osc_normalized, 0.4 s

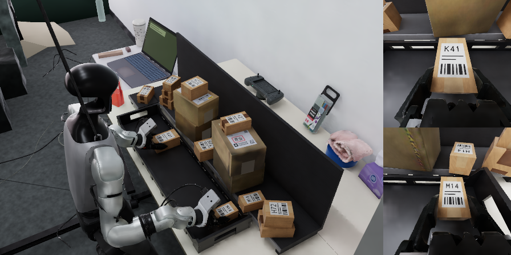R 303 -271 32, 90 3 -43, 3 -100 0, 44. L 269 142 32, 88 3 -48, 3 -100 -2, 56. Camera -117 -874 994, 35 69 -64, 89 -46 -1

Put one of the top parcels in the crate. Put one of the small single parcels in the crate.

[-0.001, 0.005, -0.004, 0.000, 0.000, 0.000, 0.19, -0.001, -0.005, -0.002, -0.006, 0.003, 0.000, -0.11]
